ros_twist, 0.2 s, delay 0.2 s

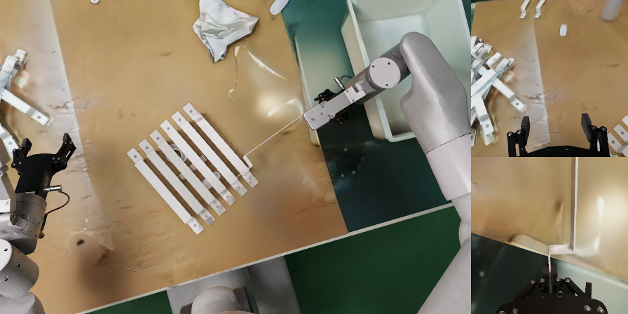R 385 -366 52, -12 31 -94, 94 34 -1, 2. L 458 231 203, 80 -11 -60, -13 -99 0, 71. Camera 300 -80 874, 5 -6 -100, -27 -96 4

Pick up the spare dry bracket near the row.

right_twist: {linear: {x: 0.122, y: -0.026, z: -0.031}, angular: {x: -0.23, y: -0.10, z: 0.37}}
right_gripper: {position: 0.000}
left_twist: {linear: {x: 0.000, y: 0.000, z: 0.000}, angular: {x: 0.00, y: 0.00, z: 0.00}}
left_gripper: {position: 0.071}
